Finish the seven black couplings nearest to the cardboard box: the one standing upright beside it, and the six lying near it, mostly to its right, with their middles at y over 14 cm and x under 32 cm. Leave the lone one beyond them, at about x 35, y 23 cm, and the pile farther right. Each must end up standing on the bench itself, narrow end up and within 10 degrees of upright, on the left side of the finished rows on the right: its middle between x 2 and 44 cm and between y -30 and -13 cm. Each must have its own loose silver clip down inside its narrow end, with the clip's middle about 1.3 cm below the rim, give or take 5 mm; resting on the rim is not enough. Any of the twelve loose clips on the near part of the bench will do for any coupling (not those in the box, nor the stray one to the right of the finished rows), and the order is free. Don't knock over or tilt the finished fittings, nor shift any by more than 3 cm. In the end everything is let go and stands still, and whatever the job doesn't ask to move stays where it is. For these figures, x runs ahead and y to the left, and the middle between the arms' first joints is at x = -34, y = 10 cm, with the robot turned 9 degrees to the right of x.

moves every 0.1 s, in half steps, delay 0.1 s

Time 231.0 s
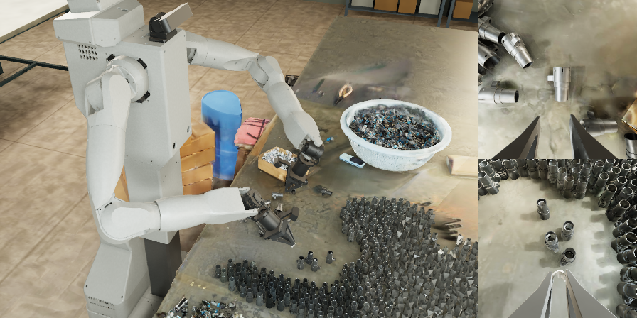C535 R552806568568572486479501402014e415753534 L552815656459591507515500599030e530731745

R505508498 L497512503
R504508495 L493514502
R506508496 L493514502
R507506494 L494514500
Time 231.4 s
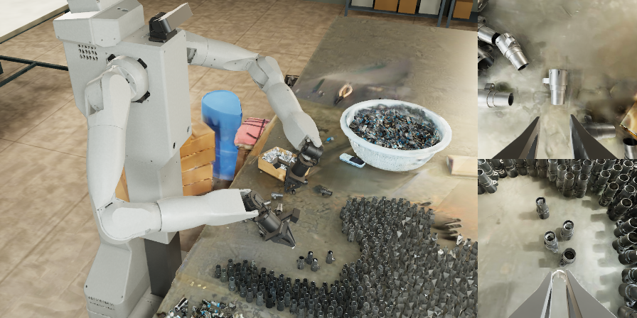C535 R552807567568572486479501402014e416753534 L552816657458591507514500599030e530732746

R506504496 L496512500
R504502500 L498508499
hold
hold
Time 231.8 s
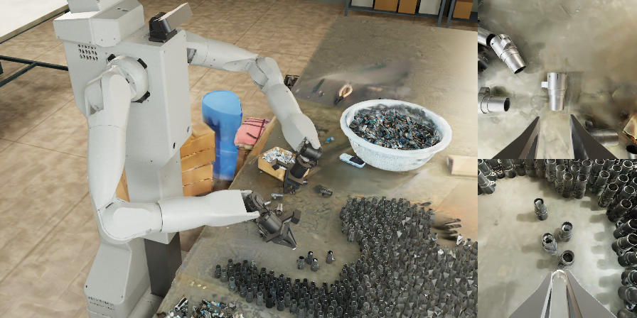C535 R553808567568572486479501402014e416754534 L551818657458590507514499599030e529733746

hold
hold
hold
hold
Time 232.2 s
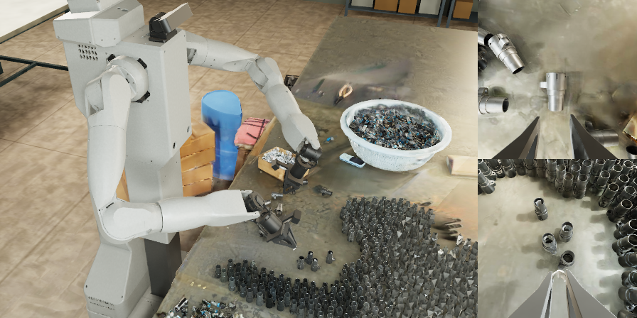C535 R553808567568572486479501402014e417754534 L550819657458591507515499599030e529733746

hold
R500500500500500500507
R498500499
R500500500500500500507
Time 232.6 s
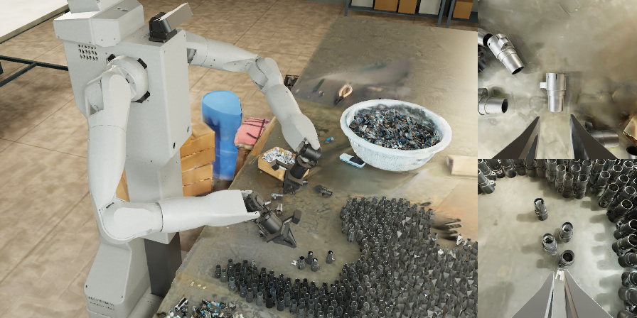C535 R553808567568572486479501402010e417754534 L550819657458591507515499599030e529733746

hold
R500500500500500500507
hold
R498500499500500500507
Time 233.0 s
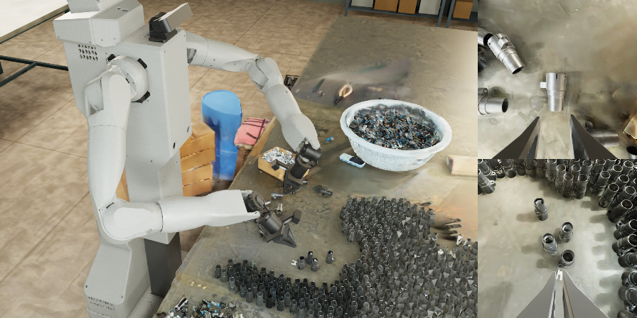C535 R553808567568572486479501402007e417754534 L551819657458591507515499599030e529733746

hold
R500500500500500500507
hold
R500500500500500500507
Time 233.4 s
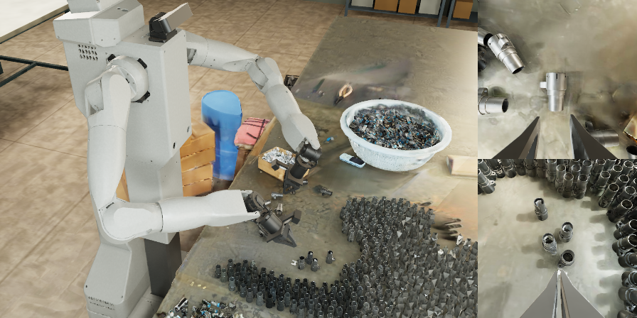C535 R553808567568572486479501402003e417754534 L551819657458591507515499599030e529733746

hold
R500500500500500500507
hold
hold
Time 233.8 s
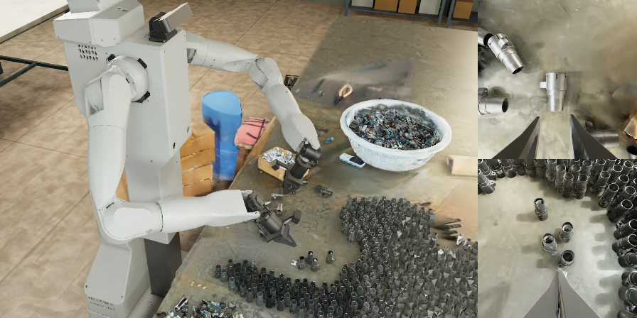C535 R553808567568572486479501402000e417754534 L551819657458591507515499599030e529733746

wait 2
R500500500500500500540 L495510502
R500500500500500500540 L490520503
R500500500500500500529 L486526503499502502500
R500500500500500500509 L486528503
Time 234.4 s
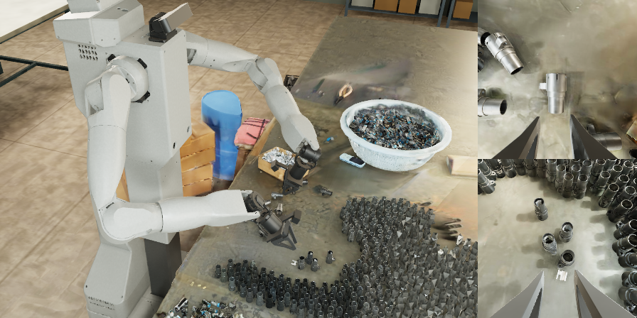C535 R553808567568572486479501402036e417754534 L550821658458591506515500599030e529734746

L487526501
L485524499
L487516499
L494508500
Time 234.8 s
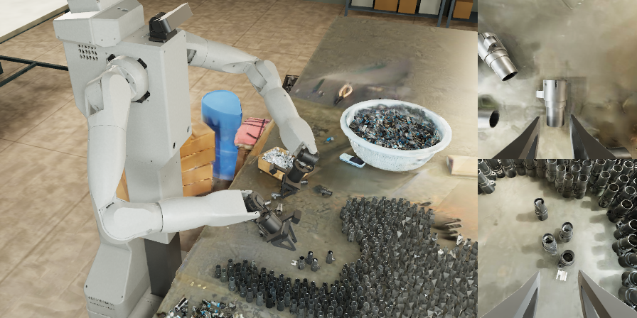C535 R553808567568572486479501402040e417754534 L548825658458591506515501599030e528736746

L498502499500502500495
L501500498501502498495
L499500497500500500494
L499500497500500500494
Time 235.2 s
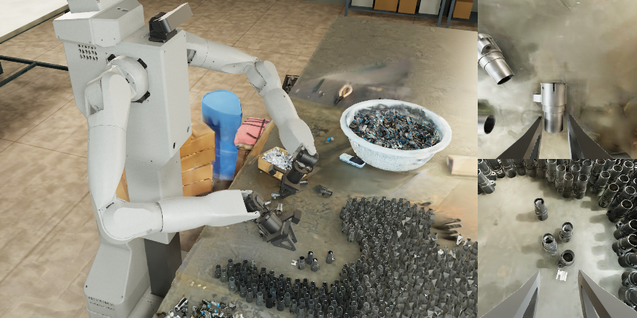C535 R553808567568572486479501402040e417754534 L548826658458591507516500599026e527737746

L499500497500500500494
L501500498500500500494
L498500499500500500494
L500500500500500500495
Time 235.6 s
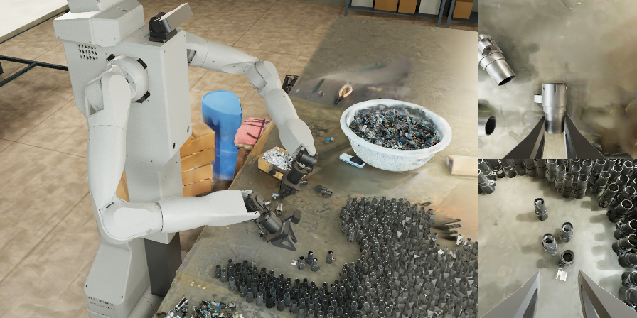C535 R553808567568572486479501402040e417754534 L548826658458591507516500599019e527737746

L500500500500500500495
L500488500500500500507
L500478500
L501476503
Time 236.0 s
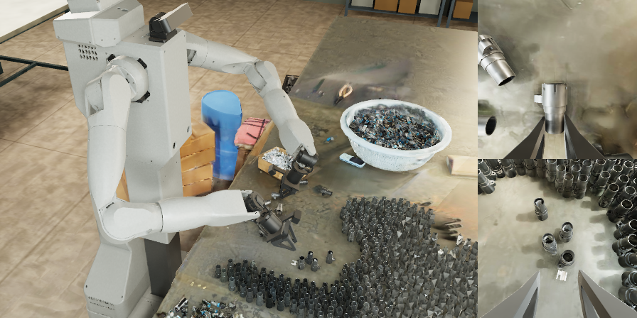C535 R553808567568572486479501402040e417754534 L547826658458591507517500599019e528737746

L506480502
L506484507
L504484506
L503482503
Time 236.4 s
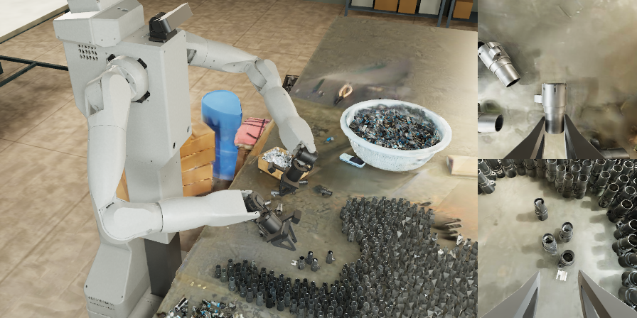C535 R553808567568572486479501402040e417754534 L547823658458590507517500599019e528735747

L506482502
L505480504
L503486503
L503492503
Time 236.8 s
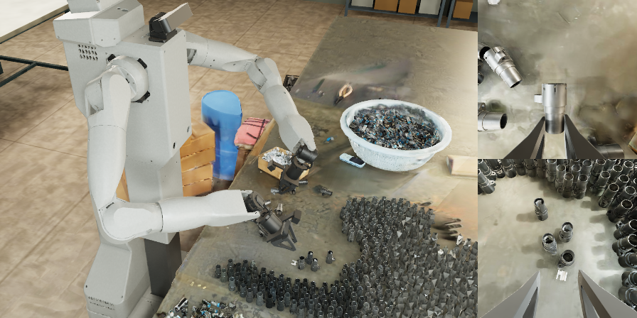C535 R553808567568572486479501402040e417754534 L547820658458590507517500599019e528734747

L503496503
L503496503
L503496503
L504498501
hold
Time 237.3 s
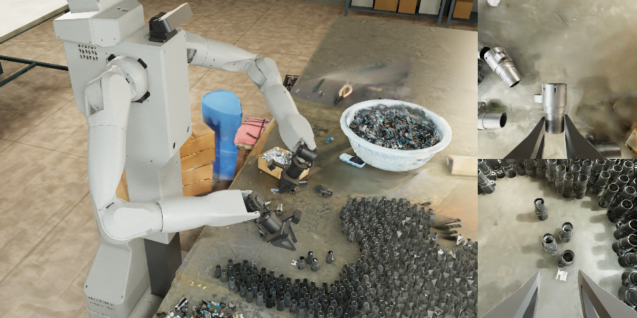C535 R553808567568572486479501402040e417754534 L547820658458590507517500599019e528734748

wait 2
R500494500497490497500 L507484492501486498500
R500488500493482495500 L512470485499472497500
R498486495491476496500 L521466478497466497500
R500486489489472496500 L527472474495464496500
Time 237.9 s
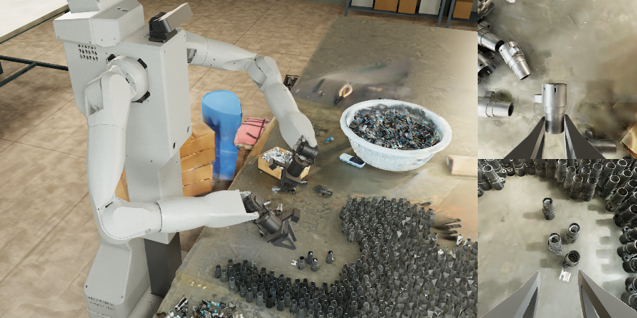C535 R553808568570571491488499401040e416752533 L548816656458591502504500600019e528733749

R504484491488470493500 L524484471496462499500
R504486491488472493500 L525492469496462499500
R501490492488472493500 L525498469496462499500
R503490493488470493500 L525502469498464499500
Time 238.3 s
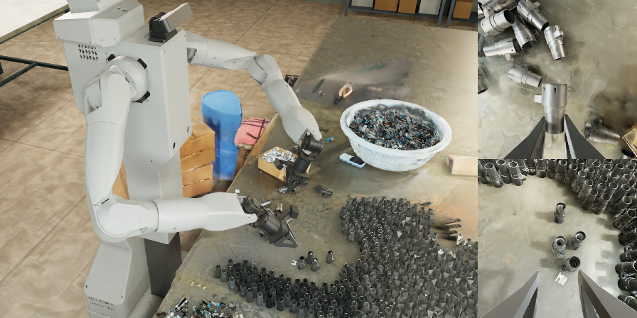C535 R553806569574568502510491401040e415746528 L555811650462592488478503597019e529732750

R502492490487470495500 L521506467497464501500
R505490487487472495500 L522506465497462501500
R504490489488472493500e498484489 L519504462496462500500
R504494491487470495500e499486491 L520504465497464501500
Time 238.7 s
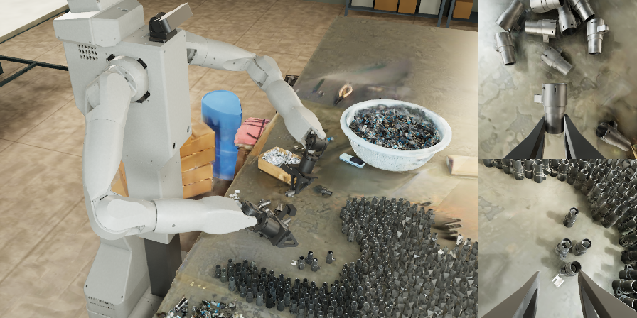C535 R553805569574566513532482407040e414741525 L561811644467592477452505587019e528734749

R500500494487470495496 L521506467497464501500
R498506495488470498500 L522508465497464501500e490528486
R505498493487472495500 L520508465497464501500e489530485
R508492490487472495500 L515512465499462502500
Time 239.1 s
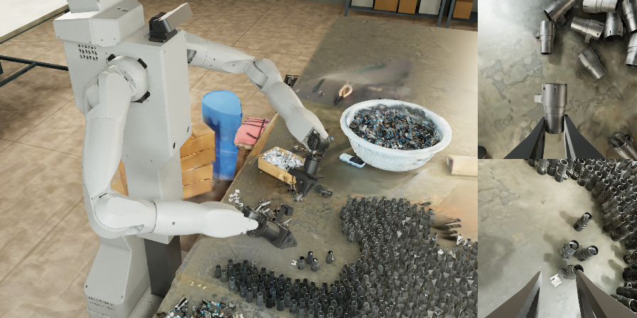C535 R552807569571566524552474418036e415738524 L567809637475591467430507571019e527736747

R507492494487470495500 L513514464499464504500
R505496493486470497500 L515514465499464504500
R505498493486470497500 L520512465499462504500
R505498493486470497500 L520512465499464502500
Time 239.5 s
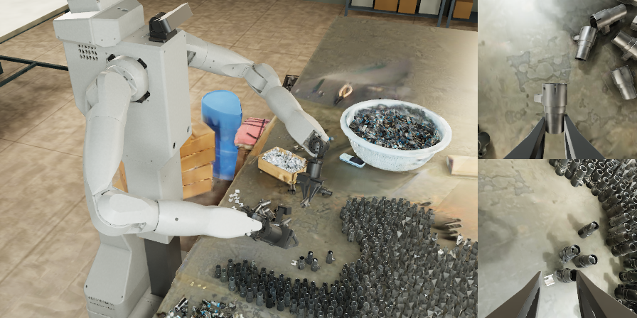C535 R552807569566568533567466435036e417735522 L571811631484591461413506550019e526741744

R507496494486472497500 L517516466499464502500
R506496496485470499500 L515520467500464504500
R506496500485470499495 L510526467500464506500
R508496501487470499495e520498503 L512530468500464504500
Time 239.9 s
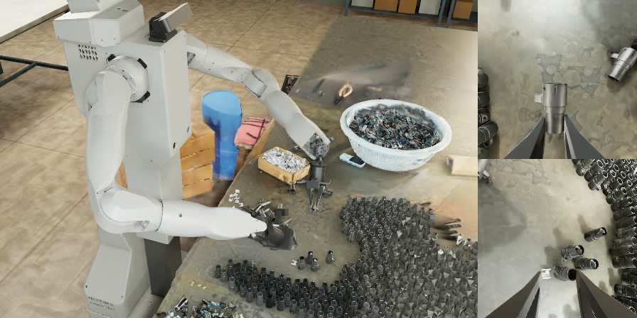C535 R551808568558571539579460454035e420732521 L577812625494590458403505525019e524745740

R507496503487470499500e519500505 L505536474500464504500
R504500501485470499500 L500544477500464506500
R499504502485470501500 L496550483502464507500
R504500501485470499500 L494554487503464508500
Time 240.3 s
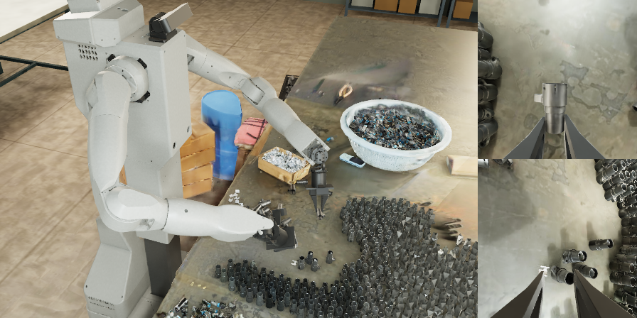C535 R551808568549576543587457477031e424731522 L582817621504590457400503498019e520752734

R508496501485470499500 L487550489502480507500
R507496503485470501500 L486546491499494504500
R506496502485470501500 L491530495
R506498502485470501500 L495512496
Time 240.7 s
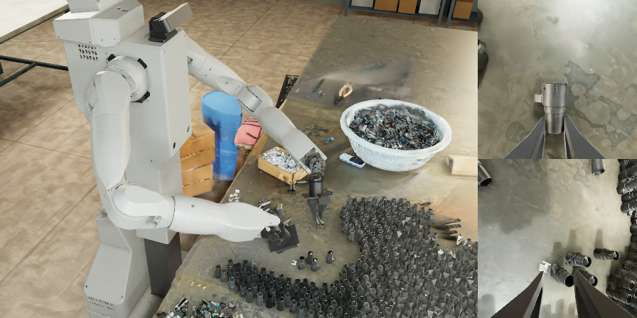C535 R551809568539581543590457501031e429730522 L580825620506591459401499485019e516758730

R506498502484470503500 L498504499501500498514
R506498502484472503500 L498504499501500498511
R507496503483472500500 L498504499500502500507
R506498502483470500500 L499504497
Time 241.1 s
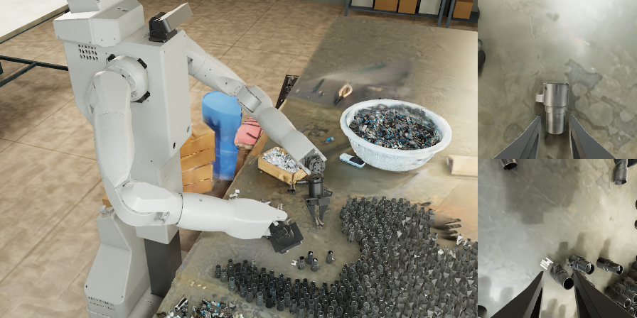C535 R551810567528587540588460525031e435728524 L580826620506591459401500484029e516758731

R504500501484470503500 L497480507
R506500502483472504500e527502512 L497456518e515476534
R507498505482472502500e527502512 L497460518e515474534
R503500508482472502500 L514468518
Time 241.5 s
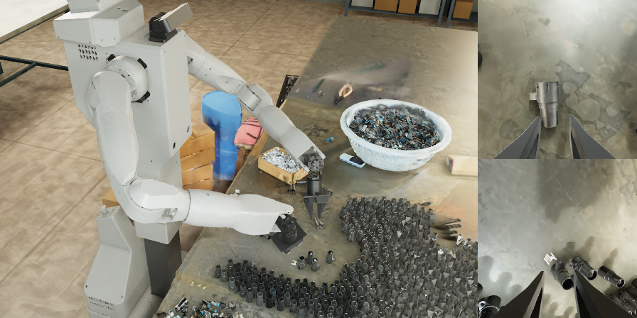C535 R551810567518593533582467547031e440727525 L578822620504590457401498486029e517757733

R498506506481470504500 L511490511504538478500
R501500503481472504500 L500498504506580462500
R507496503481472504500 L502498505510604452500e551424517
R507496503481472504500 L519480505507604447500
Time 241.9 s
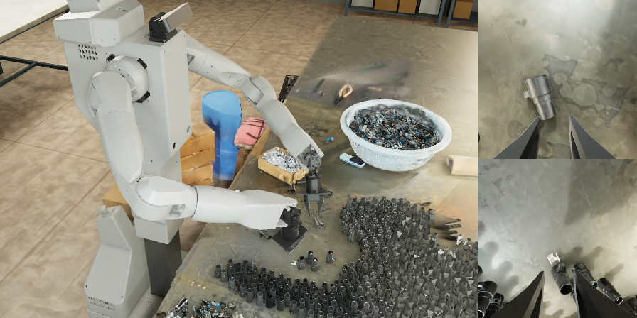C535 R550812567509597523572477566031e445726527 L576823622504591459403513519029e522749736

R507498503481472504500 L527472502505604446500
R503500503481472504500e522506515 L520478503506602451500
R503502503481474504500e518510515 L509488504507600453500
R502506505483476504500 L506492502507600453500
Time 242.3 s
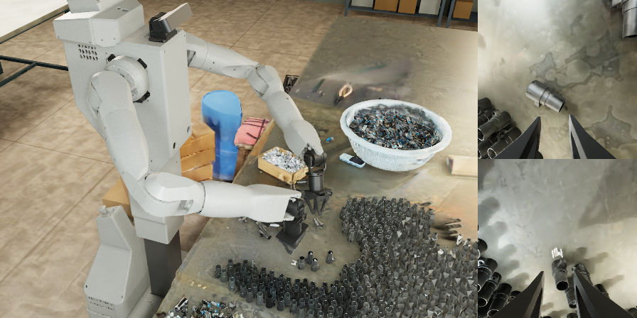C535 R551811566504599510558490581031e450725529 L580819621506590458450540577029e529738737

R495520507485478505500 L505496504507598453500e511480500
R498524506488482504500 L507494505509596454500e504492500
R500526504493490502500 L504496501506598455500
R501526503 L498504506508596456500
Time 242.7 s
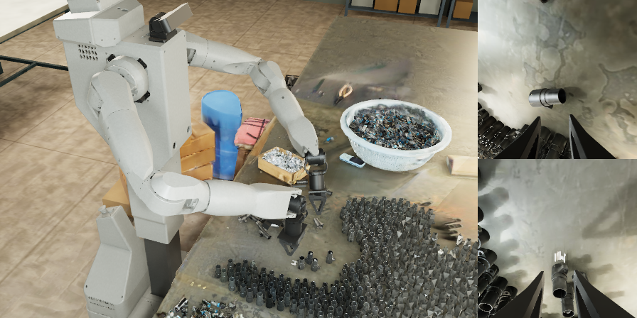C535 R550815566500600500547500588031e452727532 L580818621507590457523541588029e532733737

R500520504e497520507 L496506509509568469500
R497520503e495522507 L506494502508566469500e503496499
R492524505 L510488497505564470500e501500498
R492526503 L501496496505566470500
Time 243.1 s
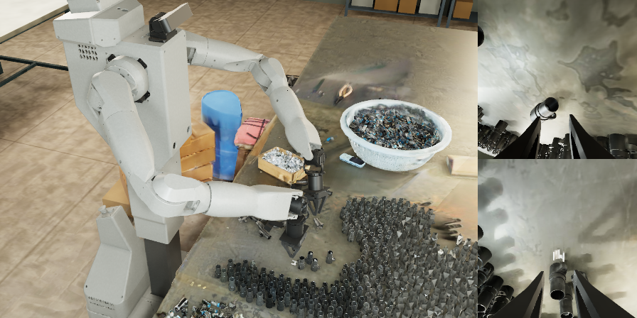C535 R552817566501600499546500589031e453729533 L580819622507590457569527567029e534729737

R496516505 L495508507505544481500
R499514504 L499506508506544479500e503496499
R499514504 L503496497504556474500e503496499
R499520504 L506500500506568466500
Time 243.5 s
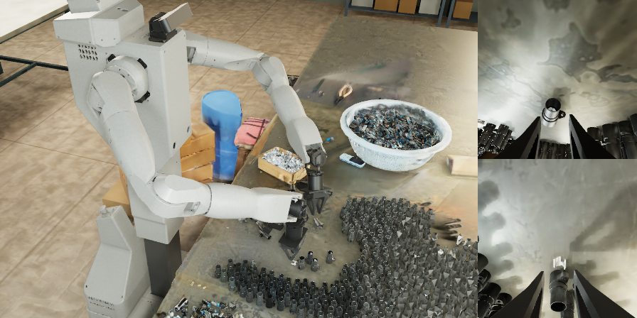C535 R551820566501600499546500589031e453730534 L579819622505590458592513538029e535727736

R496516505 L502500501504542478500
R494510504 L507492498501512492500e503496499
R496504505 L509484488e497508501
R499502504
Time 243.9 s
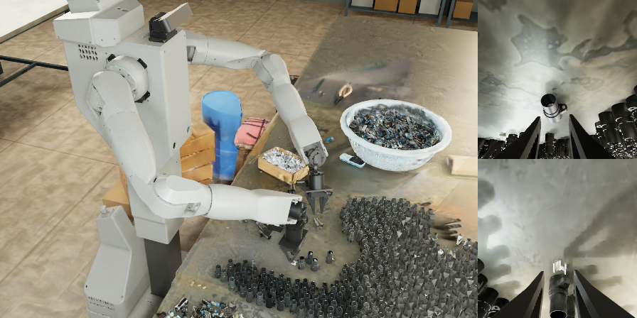C535 R551822566501600499546501589031e453731534 L580817621507590457599500516029e536724735

R499502504 L493516512
R499502504 L494512511
R497502503 L500502504
R499502504
